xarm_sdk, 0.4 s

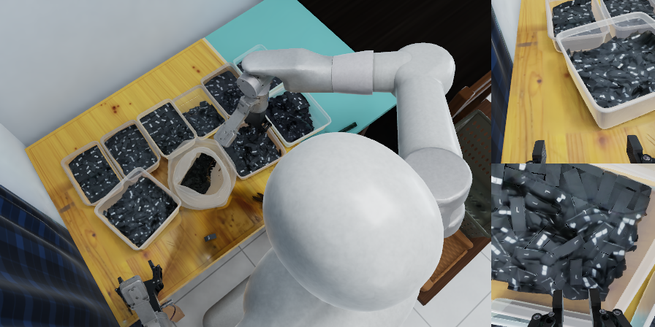R 439 -220 69, 0 0 -100, 98 22 0, 22. L 299 259 107, 89 -13 -44, -15 -99 0, 71. Camera 16 159 1137, 31 -25 -92, -63 -78 0
right.set_servo_cartesian([439.0, -219.5, 69.0, -180.0, -0.2, 102.5])
right.set_gripper_position(263)
left.set_servo_cartesian([299.0, 258.5, 106.8, -179.4, -64.2, -9.0])
left.set_gripper_position(850)

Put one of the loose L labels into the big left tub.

right.set_servo_cartesian([441.5, -219.1, 61.4, -180.3, -0.1, 102.5])
right.set_gripper_position(259)
left.set_servo_cartesian([298.9, 258.4, 106.7, -179.5, -64.3, -8.9])
